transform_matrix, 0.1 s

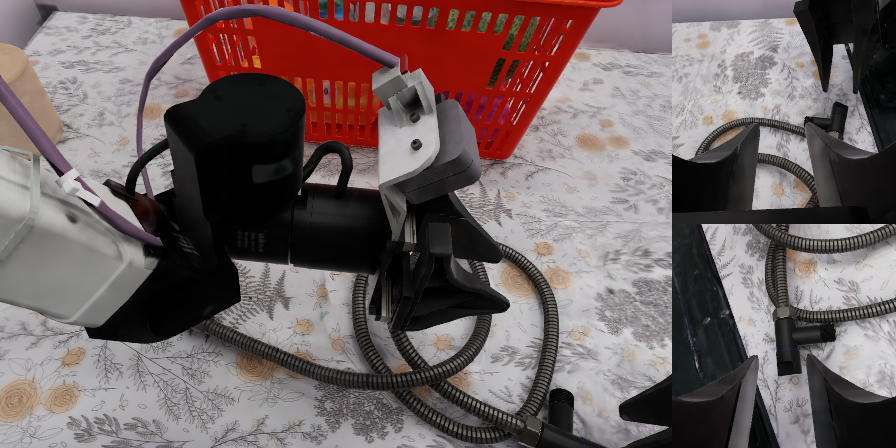R 121 -205 80, 23 87 -44, 85 -40 -34, 38. L 199 -85 150, 2 -100 -7, -100 -2 -2, 39. Camera -7 18 455, 62 4 -78, 9 -100 2
right matrix: 0.469 0.853 0.232 0.121 0.299 -0.400 0.867 -0.205 0.831 -0.337 -0.442 0.080; gripper: 0.038
left matrix: -0.021 -1.000 0.020 0.199 -0.069 -0.019 -0.997 -0.085 0.997 -0.022 -0.069 0.150; gripper: 0.039

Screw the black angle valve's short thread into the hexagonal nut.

right matrix: 0.372 0.887 0.274 0.142 0.339 -0.404 0.849 -0.212 0.864 -0.223 -0.451 0.084
left gripper: 0.038
